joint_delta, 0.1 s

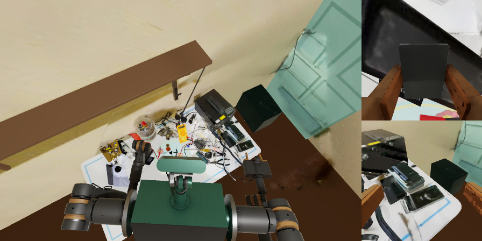R joints 91 -93 77 121 -29 -28 -157, 353 -431 176, 94 -1 -35, -1 -100 0, 72. L joints -114 -118 115 -112 31 116 -106, 345 273 37, 1 0 -100, 100 9 1, 33. Camera 11 -9 1367, 42 3 -91, 5 -100 -1

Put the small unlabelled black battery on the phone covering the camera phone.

R500500500500500500500499 L500500499500499500500515
